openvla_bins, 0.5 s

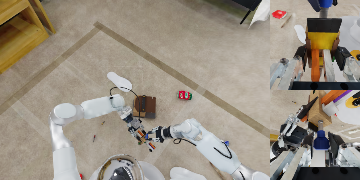R 71 281 1091, -72 31 62, 3 91 -41, 27. L 56 312 1157, 58 80 13, -71 58 -41, 44. Camera 1531, 2 -43 -90

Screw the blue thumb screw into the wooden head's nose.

128 129 131 127 127 128 107 128 128 128 128 128 128 0
